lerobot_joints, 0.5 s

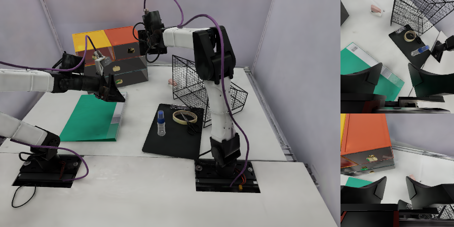R joints 36 111 96 -13 19 11, 482 -15 222, 87 23 -44, 25 -97 -2, 63. L joints -24 62 31 0 34 -4, 243 100 138, 44 -79 -42, -74 -59 34, 80. Camera -437 -137 637, 76 3 -65, 4 -100 0
{"right_j1.pos": 35.6, "right_j2.pos": 110.9, "right_j3.pos": 96.4, "right_j4.pos": -13.2, "right_j5.pos": 18.6, "right_j6.pos": 10.7, "right_grip.pos": 70, "left_j1.pos": -23.6, "left_j2.pos": 62.5, "left_j3.pos": 31.4, "left_j4.pos": 0.4, "left_j5.pos": 33.8, "left_j6.pos": -4.0, "left_grip.pos": 89}

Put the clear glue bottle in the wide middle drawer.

{"right_j1.pos": 41.5, "right_j2.pos": 120.1, "right_j3.pos": 96.5, "right_j4.pos": 2.5, "right_j5.pos": 22.4, "right_j6.pos": 6.5, "right_grip.pos": 69, "left_j1.pos": -27.4, "left_j2.pos": 75.7, "left_j3.pos": 24.4, "left_j4.pos": 29.6, "left_j5.pos": 49.9, "left_j6.pos": 4.0, "left_grip.pos": 80}
